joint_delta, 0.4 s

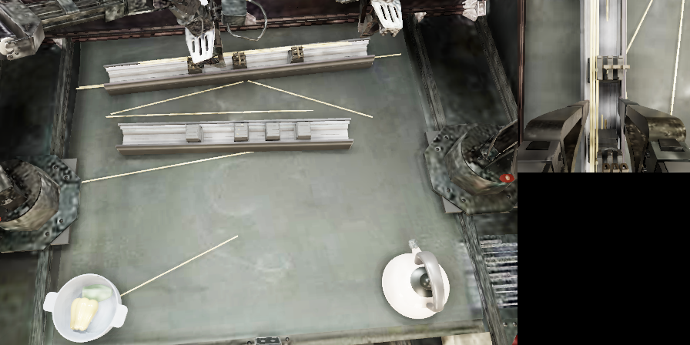R joints -65 3 23 18 58 -76, 308 -263 106, -2 28 -96, -100 -4 1, 9. L joints 42 24 3 -19 47 49, 297 55 63, 2 -38 -93, -100 -4 0, 31. Camera -283 11 831, 36 -2 -93, -8 -100 0

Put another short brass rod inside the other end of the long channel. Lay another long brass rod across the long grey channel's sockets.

R540481523504482527513 L501489485507527489507
